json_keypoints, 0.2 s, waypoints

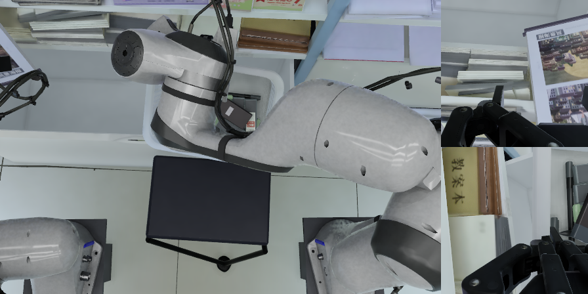R 387 -27 556, 30 -41 -86, -90 17 -40, 6. L 348 422 675, 47 0 -88, -2 100 -1, 89. Camera -3 -8 1453, 23 -3 -97, -1 -100 3
{"right": {"points": [351.2, 22.3, 659.1, 399.0, -29.5, 561.2, 375.3, -25.1, 550.8]}, "left": {"points": [290.9, 422.1, 780.3, 347.0, 476.1, 674.0, 348.7, 367.4, 675.3]}}

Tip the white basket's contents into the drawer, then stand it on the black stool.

{"right": {"points": [357.0, 75.3, 662.7, 427.5, 34.8, 573.9, 410.9, 35.4, 562.6]}}
